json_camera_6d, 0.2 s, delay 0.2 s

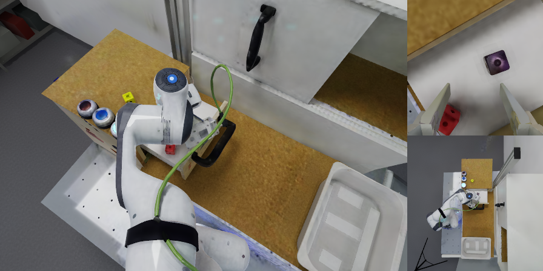R -115 -54 819, -12 21 97, 87 -44 21, 65. Camera 926, 1 -44 -90
{"arm": {"position": [-0.115, -0.054, 0.819], "rotation": [-0.473, -0.872, 0.128, 0.872, -0.443, 0.206], "gripper": 0.065}}

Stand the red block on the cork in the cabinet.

{"arm": {"position": [-0.123, 0.009, 0.805], "rotation": [-0.127, -0.990, 0.065, 0.991, -0.124, 0.043], "gripper": 0.066}}
